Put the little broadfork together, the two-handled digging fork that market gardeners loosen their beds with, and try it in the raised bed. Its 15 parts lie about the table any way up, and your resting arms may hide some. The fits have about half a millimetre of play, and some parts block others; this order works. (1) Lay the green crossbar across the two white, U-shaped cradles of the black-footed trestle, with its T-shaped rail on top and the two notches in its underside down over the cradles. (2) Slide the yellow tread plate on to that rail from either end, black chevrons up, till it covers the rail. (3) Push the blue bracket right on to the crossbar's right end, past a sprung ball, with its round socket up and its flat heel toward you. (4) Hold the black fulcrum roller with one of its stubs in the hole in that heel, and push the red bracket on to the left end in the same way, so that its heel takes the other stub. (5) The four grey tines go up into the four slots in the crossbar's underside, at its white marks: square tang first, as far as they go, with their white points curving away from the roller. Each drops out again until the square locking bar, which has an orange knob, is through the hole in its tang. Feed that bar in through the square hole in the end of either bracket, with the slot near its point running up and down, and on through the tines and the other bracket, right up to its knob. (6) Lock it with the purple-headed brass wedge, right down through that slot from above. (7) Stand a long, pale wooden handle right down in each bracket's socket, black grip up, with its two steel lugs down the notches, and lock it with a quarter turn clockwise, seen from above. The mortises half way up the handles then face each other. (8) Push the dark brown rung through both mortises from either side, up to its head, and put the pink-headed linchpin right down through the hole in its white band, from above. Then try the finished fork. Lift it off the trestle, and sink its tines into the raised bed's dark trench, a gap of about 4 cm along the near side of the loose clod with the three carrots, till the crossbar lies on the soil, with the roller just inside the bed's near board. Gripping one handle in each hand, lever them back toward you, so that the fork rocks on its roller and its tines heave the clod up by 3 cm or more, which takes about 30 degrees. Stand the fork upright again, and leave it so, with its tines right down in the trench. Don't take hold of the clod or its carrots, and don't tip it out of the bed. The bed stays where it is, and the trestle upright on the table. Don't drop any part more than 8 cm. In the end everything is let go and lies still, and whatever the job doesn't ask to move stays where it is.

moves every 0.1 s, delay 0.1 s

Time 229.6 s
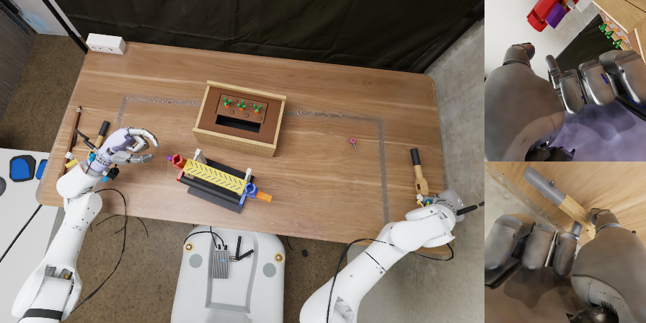C574 R650706273504600501400504503015e548660196 L440660302594501466534498594021e395648215

R488495517506493499490e499505489 Le497501496
R482493522507491499490e499507486 Le497501496
R476491526508488498490e499508483 Le497501496
R468490531510486498490e498508479 Le497501496
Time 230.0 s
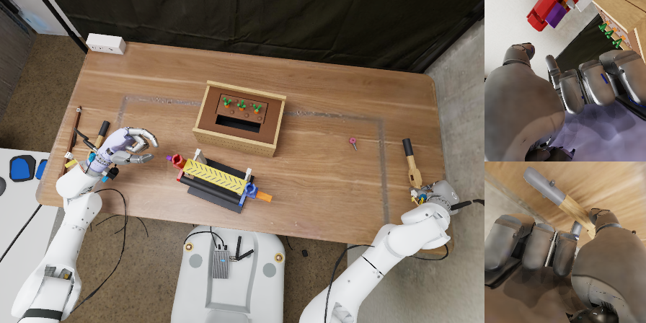C574 R644703282504599512400505492015e548662192 L439660302594501466534497594021e395648215

R459489533512484500490e498509477 Le497501496
R448487533513482501490e498509474 Le497501496
R438484532513481501490e498509472 Le497501496
R427483529514480503490e498508470 Le497501496
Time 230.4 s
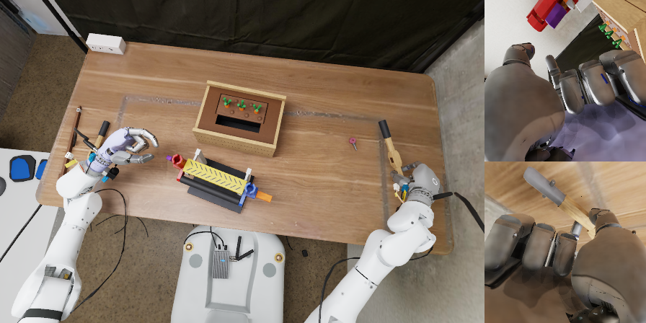C574 R625698297498595531405507470015e547665183 L439660302594501466534497594021e395648215

R416481525515479505490e497507468 Le497501496
R409479518516479507490e497506466 Le497501496
R402476510516478509490e497505465 Le497501496
R398474500515479512490e497503465 Le497501496
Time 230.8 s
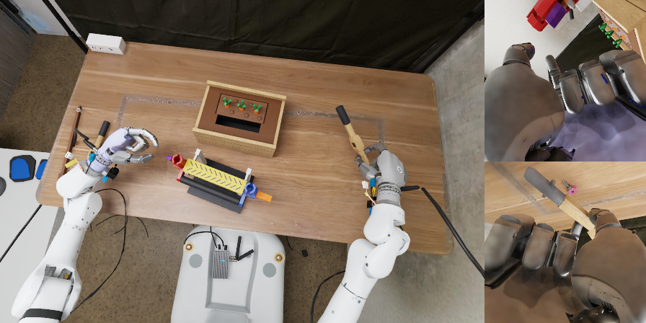C574 R591688307477584549417509445015e546668171 L439660302594501466534497594021e395648215

R398470491515480514490e496502465 Le497501496
R399466483515481516490e496501465 Le497501496
R405463475514482518490e497499465 Le497501496
R413461468512483519490e497498466 Le497501496
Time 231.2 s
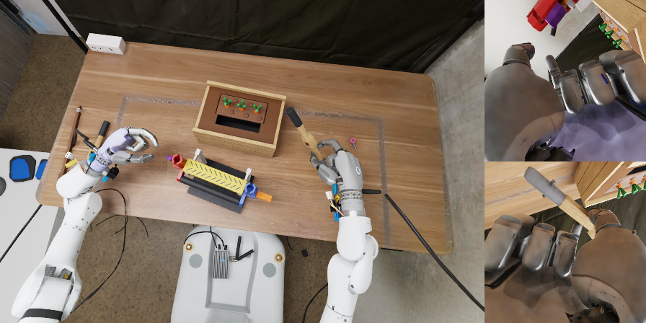C574 R550673304445562556433508426015e544669157 L439660302594501466534497594021e395648215

R423459464511485520490e496496468 Le497501496
R433459462509488521490e496495469 Le497501496
R444461462507490521490e497495471 Le497501496
R455463464506491520490e498494474 Le497501496
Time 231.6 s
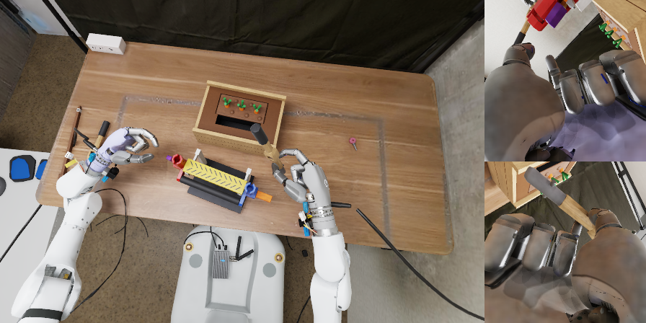C574 R520655291420533550448502415015e543667145 L439660302594501466534497594021e395648215

R466466468505492518490e498495478 Le497501496
R475471473504494515490e498495482 Le497501496
R482476478503496513490e498495485 Le497501496
R488483484502497510490e498496488 Le497501496
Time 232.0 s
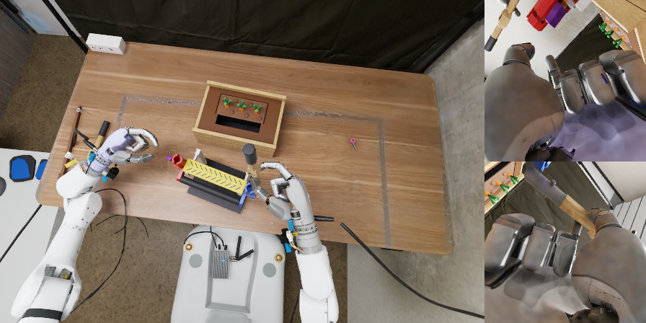C574 R508641279410508543456497410015e542665137 L439660302594501466534497594021e395648215

R491490489501498506490e499498492 Le497501496
R495496495e500499496 Le497501496
R499499498 Le497501496
Le497501496
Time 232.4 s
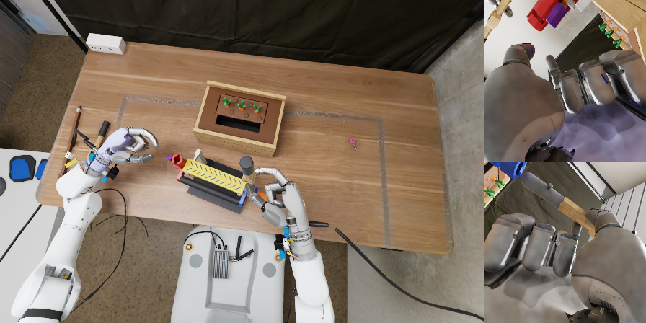C574 R505638276409501541459495409014e542665134 L439660302594501466534497594021e394648215

Le497501496
Le497502496
Le497502496
Le497502496
Le497502496
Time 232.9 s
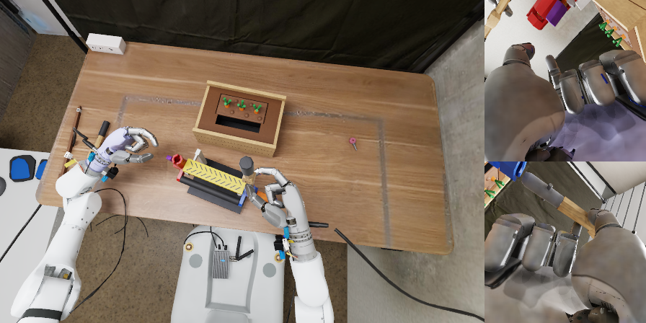C574 R505638276409501541459495409014e542664134 L439660302594501467533497594021e394648215

Le497502496
R502500499499504503490 Le497501496
R503500497497509507490 Le497501496
R500501497497506505490 Le497501496
R498501497 Le497501496
